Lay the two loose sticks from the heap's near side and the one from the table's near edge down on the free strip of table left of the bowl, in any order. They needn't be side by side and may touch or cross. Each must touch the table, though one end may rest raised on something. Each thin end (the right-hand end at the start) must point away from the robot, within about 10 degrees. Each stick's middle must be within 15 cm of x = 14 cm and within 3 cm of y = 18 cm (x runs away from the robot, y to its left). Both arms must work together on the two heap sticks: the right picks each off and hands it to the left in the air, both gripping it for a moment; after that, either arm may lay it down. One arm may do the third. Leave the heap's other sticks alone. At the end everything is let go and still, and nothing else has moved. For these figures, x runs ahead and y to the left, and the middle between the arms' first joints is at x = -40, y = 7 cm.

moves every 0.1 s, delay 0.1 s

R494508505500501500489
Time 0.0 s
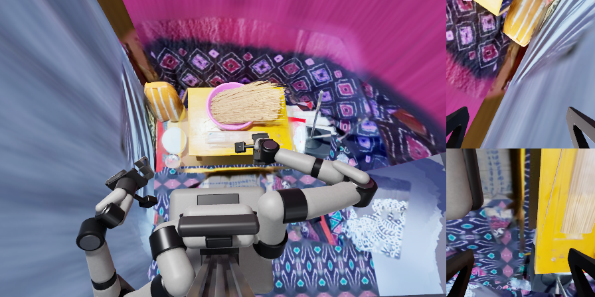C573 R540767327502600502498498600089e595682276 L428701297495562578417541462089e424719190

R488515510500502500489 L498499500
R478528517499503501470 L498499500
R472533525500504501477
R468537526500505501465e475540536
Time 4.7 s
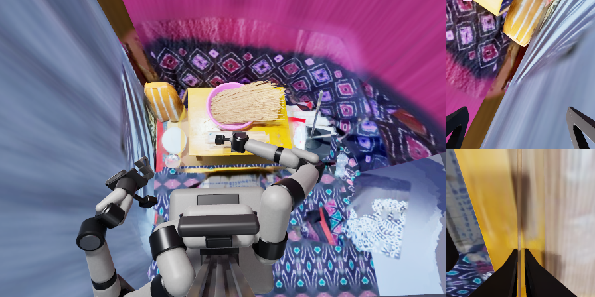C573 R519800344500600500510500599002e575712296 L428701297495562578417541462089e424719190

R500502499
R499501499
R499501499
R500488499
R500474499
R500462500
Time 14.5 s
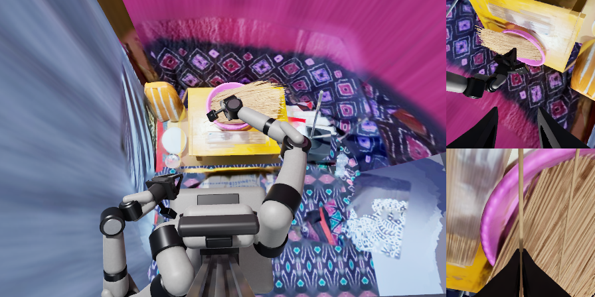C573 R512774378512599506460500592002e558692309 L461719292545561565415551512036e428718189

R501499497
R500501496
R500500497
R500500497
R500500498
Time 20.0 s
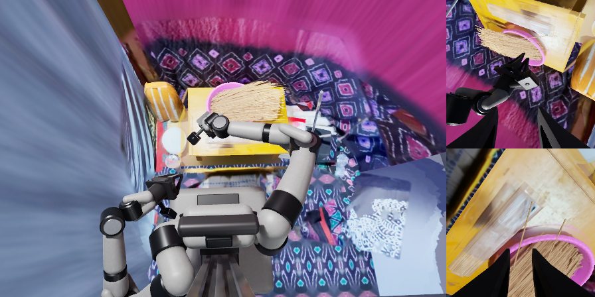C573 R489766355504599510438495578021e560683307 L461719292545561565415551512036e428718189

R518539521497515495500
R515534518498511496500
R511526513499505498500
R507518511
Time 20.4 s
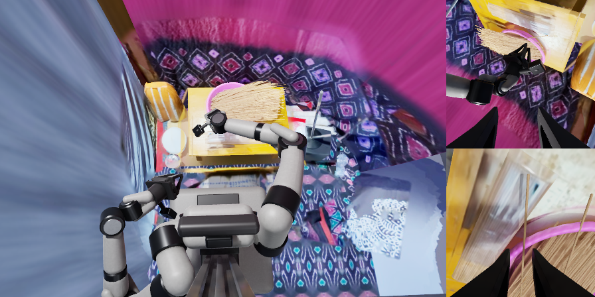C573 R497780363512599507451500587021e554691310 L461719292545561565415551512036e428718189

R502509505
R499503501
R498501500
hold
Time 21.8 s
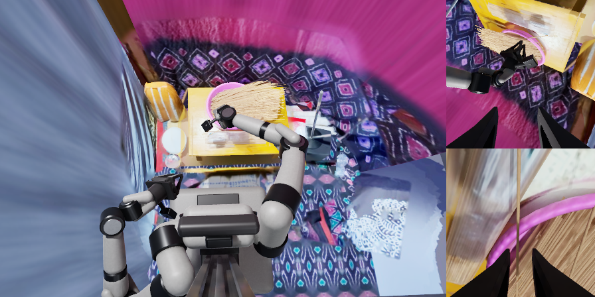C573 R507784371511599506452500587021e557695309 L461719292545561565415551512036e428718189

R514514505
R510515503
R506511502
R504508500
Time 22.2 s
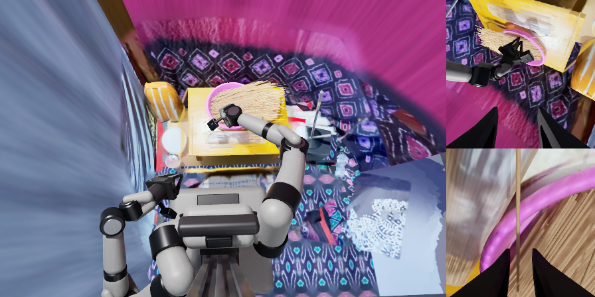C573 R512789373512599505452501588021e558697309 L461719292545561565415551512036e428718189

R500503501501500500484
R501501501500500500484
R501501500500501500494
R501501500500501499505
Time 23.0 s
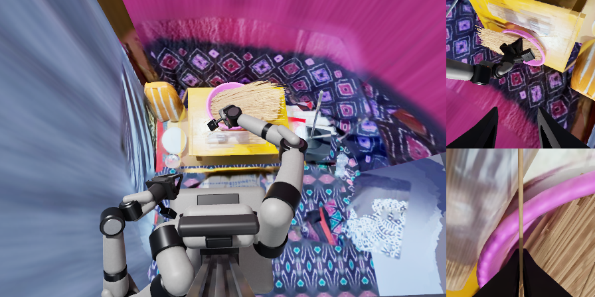C573 R511790373511599506452500588003e557698309 L461719292545561565415551512036e428718189

R502500500
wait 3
R501491500
R501482500
R498466498500498501500
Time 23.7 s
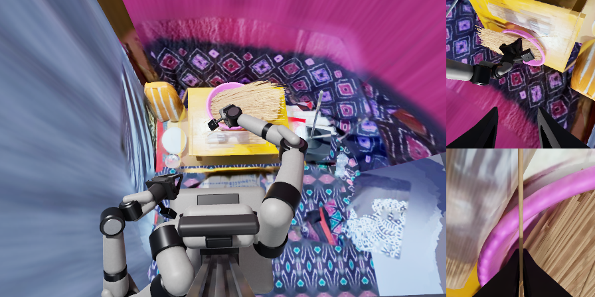C573 R512787374512599507452500588003e558695309 L461719292545561565415551512036e428718189

R496457496
R488451488500492503500
R479451479500487504500
R472456470500482505500
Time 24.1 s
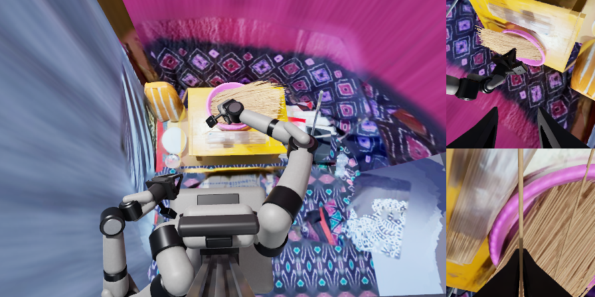C573 R507769369508599508444497583003e563685306 L461719292545561565415551512036e428718189

R469462466500480506500
R469466464500478507500
R469467465501478507500
R468466467502477508500
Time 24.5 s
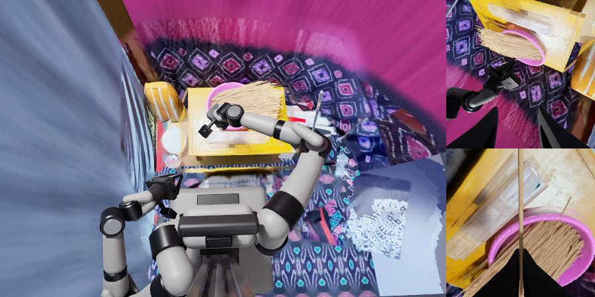C573 R495755355497600509422492562003e568676302 L461719292545561565415551512036e428718189

R466465467501477508500
R466465467501478508500
R465464466501478508500
R465463464501480508500
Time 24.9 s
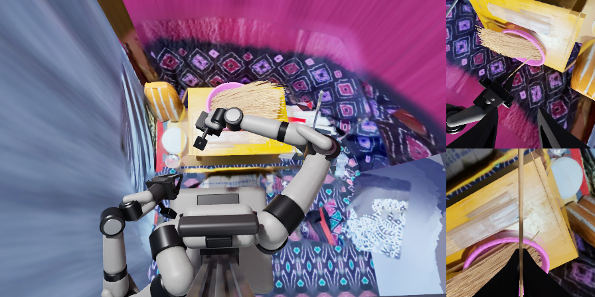C573 R482742341484598507408483534003e570671300 L461719292545561565415551512036e428718189

R464462464501481507500
R466463463501485505500
R469465463500490504500
R473470464499494502500
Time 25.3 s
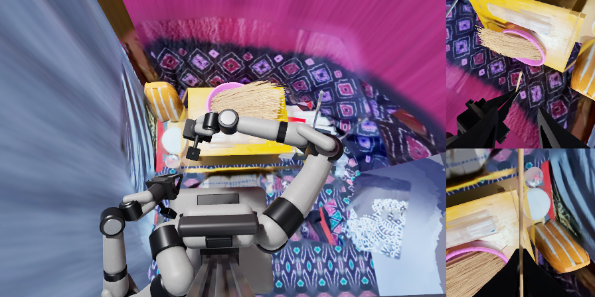C573 R469727327475597504405474515003e569666299 L461719292545561565415551512036e428718189

R479475471
R486482478
R489486482
R495493490
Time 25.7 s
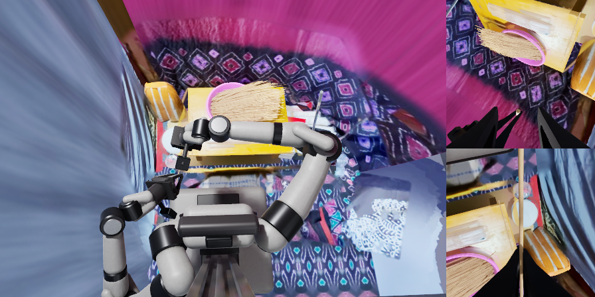C573 R464719319474596504405474514003e566662299 L461719292545561565415551512036e428718189

R497497493
R499499495
R499500496
R499500496
R499500496
R500500496
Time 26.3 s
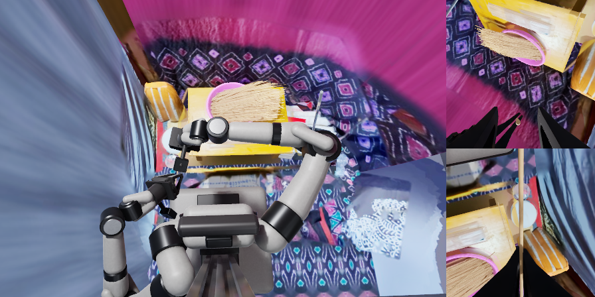C573 R463719318474597503404474514003e565661299 L461719292545561565415551512036e428718189

R500499497
hold
hold
hold
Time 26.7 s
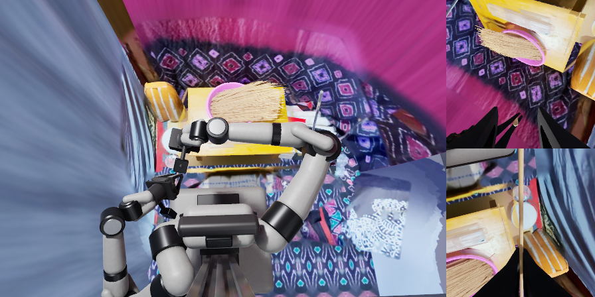C573 R463719318474597503404474513003e565661299 L461719292545561565415551512036e428718189

L500500500500500500463
L500500500500500500463
L500500500500500500479
hold
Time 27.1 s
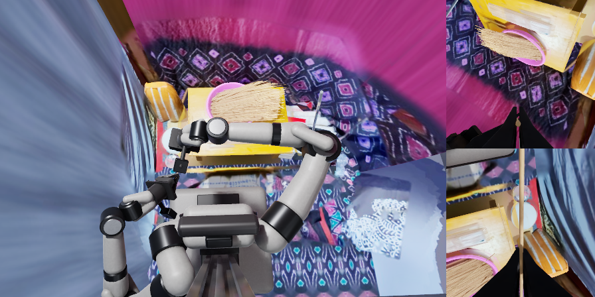C573 R463719318474597503404474513003e565661299 L461719292545561565415551512002e428718189

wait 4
R500500500501500500511
R500500500500500500511
R500500501500500500508
R500501502
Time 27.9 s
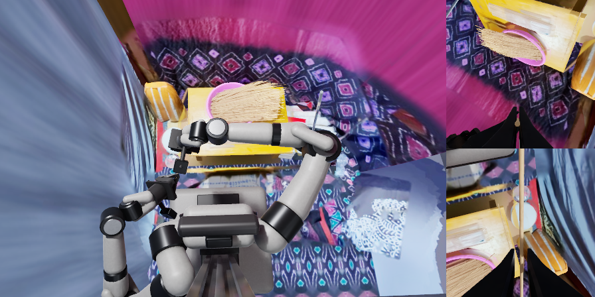C573 R463719317474597503404474513012e565661299 L461719292545561565415551512002e428718189

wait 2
R500501501
R500502501
R500502501500500500492
R499501501500500500492 Le500494497
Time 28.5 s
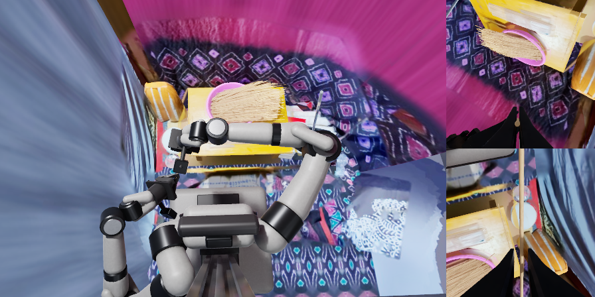C573 R463719317474597503404474513008e565661299 L461719292545561565415551512002e428718189

Le500494497
hold
hold
hold
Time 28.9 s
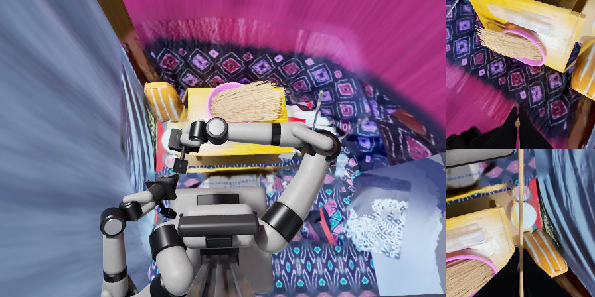C573 R462719317474597503404474513002e565661299 L461719292545561565415551512002e428717188

hold
hold
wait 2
L500500500500500500534
L500500500500500500534
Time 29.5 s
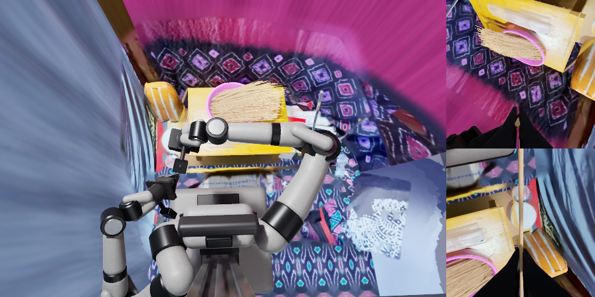C573 R462719317474597503404474513002e565661299 L461719292545561565414550512010e428717188

L500500499500500500525
L500500500500500500506
hold
hold
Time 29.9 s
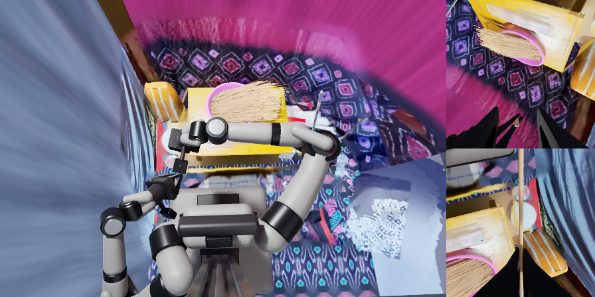C573 R462719317474597503404474513002e565662299 L460719292545562565414550512035e428717188

hold
R507509508
R513518517
R518532529499500499500
R519539538500499498500 Le500490495
R513548538499498496500 Le500488494
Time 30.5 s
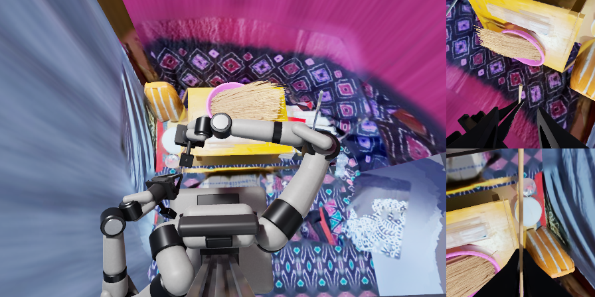C573 R469730329477597504404477512002e565668301 L460719292545561565415551512035e428716188

R504552535498496495500
R496553532498494493500
R493553531498494492500
R491554529498493492500
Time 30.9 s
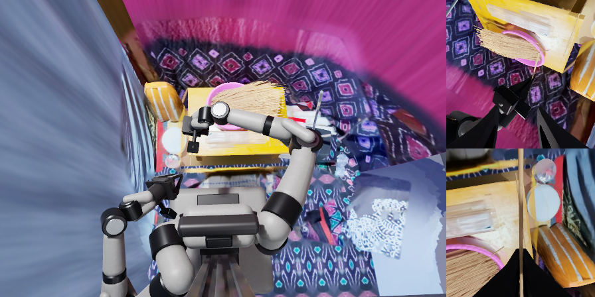C573 R470751346486599503401486507002e556680308 L460719292545562564415551512035e428714187

R491554529498493493500
R492554528498495493500 Le500491496
R491551528499495494500 Le500491496
R490549520499496496500
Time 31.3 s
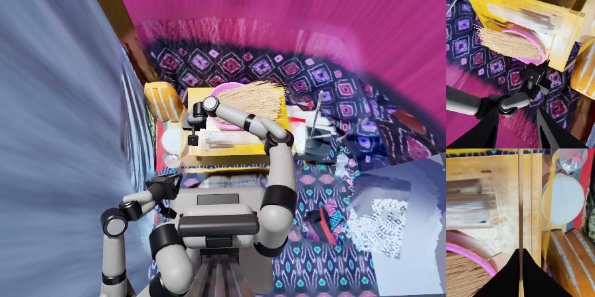C573 R469774360499600502400499500002e540693313 L460719292545562565414550512035e428713186

R489546513498497498500
R489541506498497500500
R490537503
R490529500
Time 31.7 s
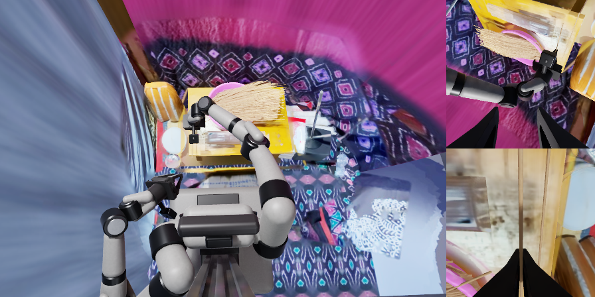C573 R468791366502600501400502497002e524702313 L460719292545562565414550512035e428712186

R492524498
R492517497
R494513496
R496507496
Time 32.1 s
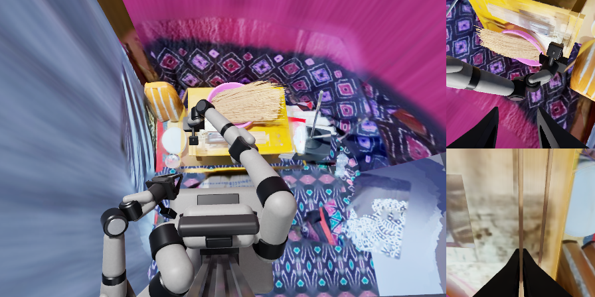C573 R467799366501600501400501497002e517707312 L461719292545561565414551512035e428712186

R498502498
R498499499
R498499500
R498498500
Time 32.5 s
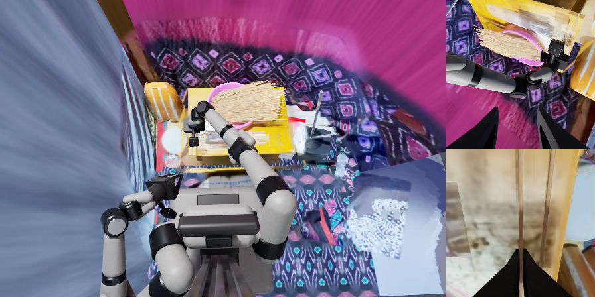C573 R467800365501600500400501497002e517708311 L460719292545561565414550512035e428712186

R498498500
hold
hold
hold
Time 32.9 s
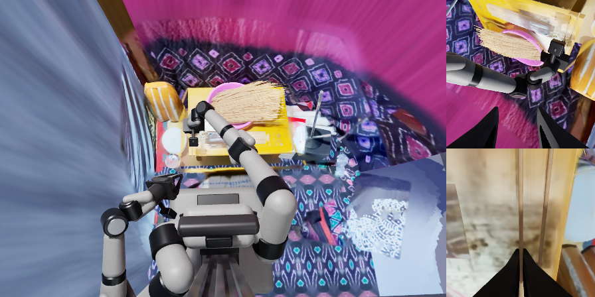C573 R466800365501600500400501497002e517708311 L460719292545561565414550512035e428712186

R500499500500500500507
R500500500500500500507
R500499501501500500506
hold
R499499501
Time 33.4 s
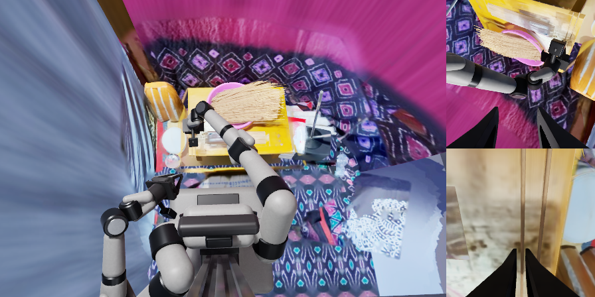C573 R466800364501600500400501495009e517707311 L460719292545561565414550512035e428712186

hold
R500487501500503500500
R500473500500504500500
R509461508503515499506
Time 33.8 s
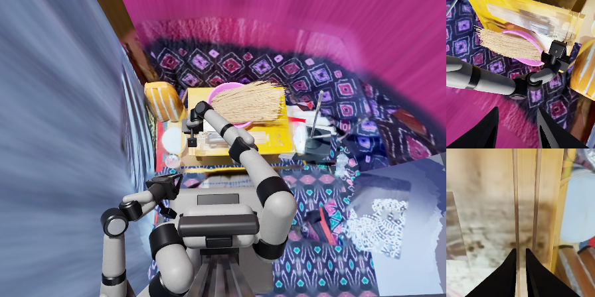C573 R464795363499600499400499498009e520703312 L460719292545561565414550512035e428712186

R516458513504525498506
R532472516503530496509e536475502
R540484520503533496507
R540494518503533496508
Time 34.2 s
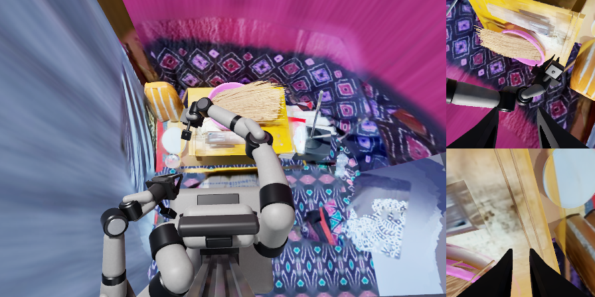C573 R470782370500600505408498539018e531694313 L460719292545561565414550512035e428712186

R536500515502532497506
R535503515501531497500
R535504514501529497500
R531505512501524498500
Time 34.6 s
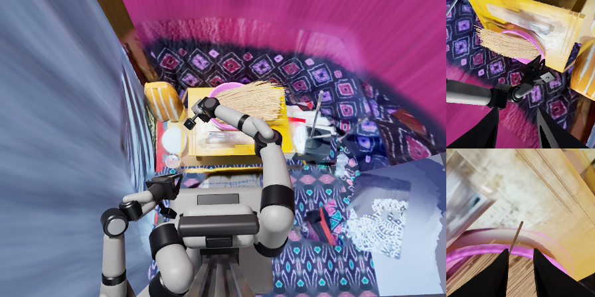C573 R483781378505599509433497575023e536693313 L460719292545561565414550512035e428712186

R528505510500520499500
R522505508500514500500
R520506507500511499500
R512506502499506499500
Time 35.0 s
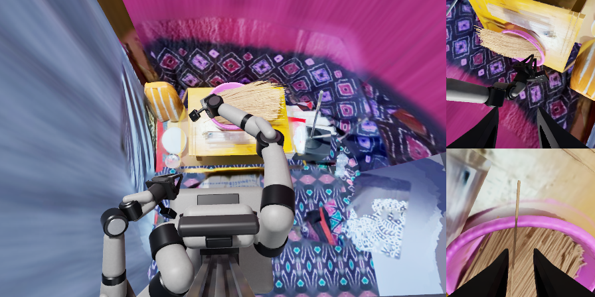C573 R491781383508599509450496587023e538693313 L460719292545561565414550512035e428712186

R505505499
R502504497
R502504497
R502504496
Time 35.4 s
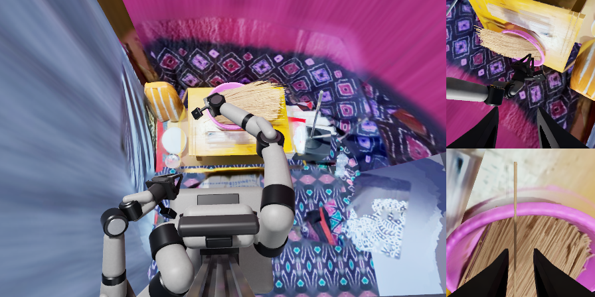C573 R493781384508599509453496588023e538693313 L460719292545561565414550512035e428712186

R502504497
R501503497
R501502498
hold
hold
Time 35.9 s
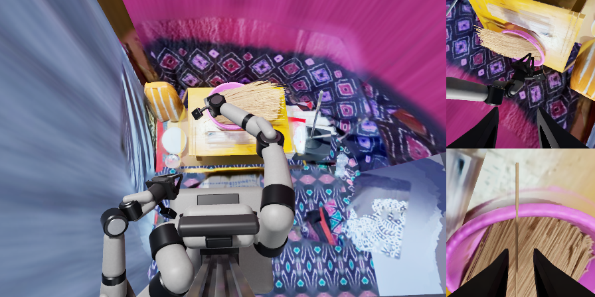C573 R493782383508599508453497588023e538693313 L460719292545561565414550512035e428712186

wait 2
R511501504
R521502508501501500500
R529502511
R533502514502503500500
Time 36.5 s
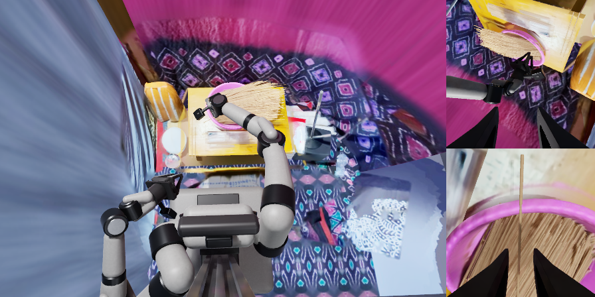C573 R498783385508599507453497588023e539694313 L460719292545561565414550512035e428712186

R527504512502502500496
R522508511
R514511508
R509512506
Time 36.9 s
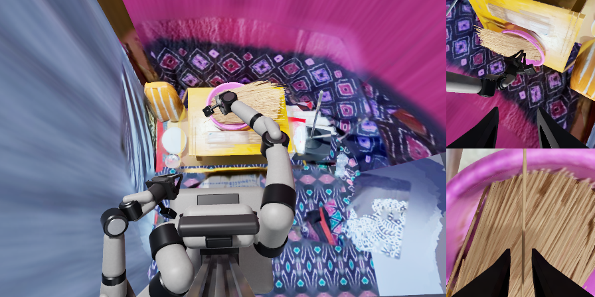C573 R508786389509599508455497589020e541695313 L460719292545561565414550512035e428712186

R502510503
R498507502
R498502503501499501486
R500501502501499500486
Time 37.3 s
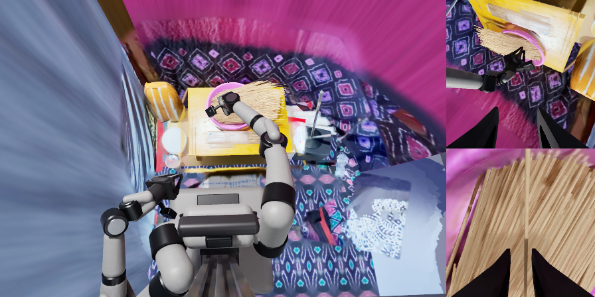C573 R508789389508599508455496589011e541697313 L460719292545561565414550512035e428712186

R500501502501500500495
R501500502
R501501502
hold
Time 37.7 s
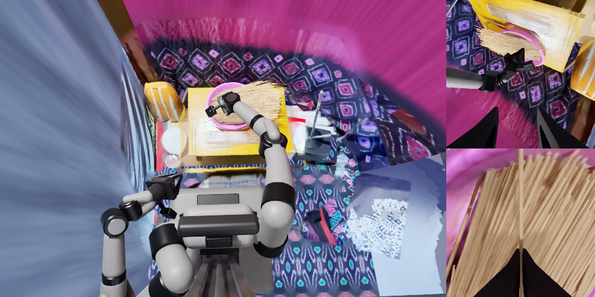C573 R508789389508599508455496589002e541697313 L460719292545561565414550512035e428712186

hold
hold
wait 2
R501493500
R501486500
